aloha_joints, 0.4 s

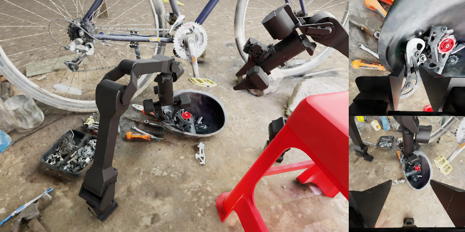R joints 1 48 76 -75 1 1, 118 -169 309, 41 54 -74, 79 -61 0, 86. L joints 7 119 99 -69 3 -38, 265 26 86, -3 -4 -100, -16 -99 4, 32. Camera -340 211 632, 72 -25 -65, -33 -94 0
[0.124, 2.074, 1.724, -1.212, 0.045, -0.667, 0.37, 0.019, 0.840, 1.319, -1.309, 0.011, 0.012, 1.00]

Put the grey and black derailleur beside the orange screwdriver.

[0.125, 2.080, 1.725, -1.212, 0.046, -0.667, 0.00, 0.019, 0.840, 1.319, -1.309, 0.011, 0.012, 1.00]
